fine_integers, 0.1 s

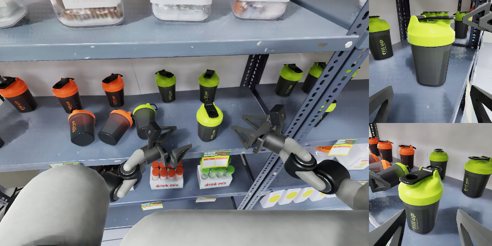R 455 -115 129, 69 72 -5, 72 -69 1, 58. L 447 68 67, 55 -83 1, -83 -55 0, 89. Base. Camera 63 62 532, 70 -1 -72, 0 -100 1
45489,-11550,12887,-17919,-7833,-17156,5836,44661,6775,6672,16183,-8669,16337,8941,0,0,0

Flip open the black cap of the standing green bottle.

46020,-11471,13371,-18026,-7889,-16983,5936,45754,5853,6322,16054,-9092,15856,8941,-1,0,0
